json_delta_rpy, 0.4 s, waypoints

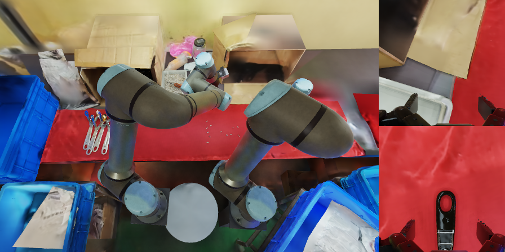R 448 -408 30, 0 0 -100, -98 21 0, 88. L 606 -87 81, 19 -30 -94, -94 -32 -9, 88. Camera -121 35 1002, 48 2 -88, 4 -100 0

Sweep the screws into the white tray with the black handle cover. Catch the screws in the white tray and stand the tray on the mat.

{"right": {"position": {"x": -2.4, "y": -8.8, "z": -3.1}, "grip": 0.76}, "left": {"position": {"x": -2.8, "y": 15.6, "z": -3.1}, "rotation": {"roll": 0.1, "pitch": 0.0, "yaw": -6.1}}}
